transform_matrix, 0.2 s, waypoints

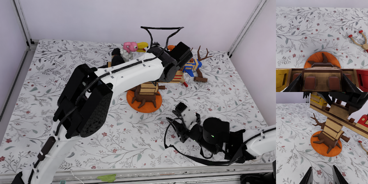R 239 -52 105, 78 53 -34, 61 -75 25, 35. L 403 18 167, 69 -1 -72, 0 -100 1, 63. Camera -122 206 699, 62 -18 -77, -10 -98 15
right matrix: 0.124 0.613 0.780 0.239 0.401 -0.750 0.526 -0.052 0.908 0.247 -0.339 0.105; gripper: 0.035
left matrix: 0.723 -0.001 0.690 0.403 0.008 -1.000 -0.010 0.018 0.690 0.013 -0.723 0.167; gripper: 0.063

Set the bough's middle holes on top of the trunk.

right matrix: 0.124 0.611 0.782 0.239 0.400 -0.752 0.524 -0.052 0.908 0.248 -0.338 0.105
left matrix: 0.718 -0.001 0.696 0.403 -0.005 -1.000 0.003 0.016 0.696 -0.006 -0.718 0.164; gripper: 0.050
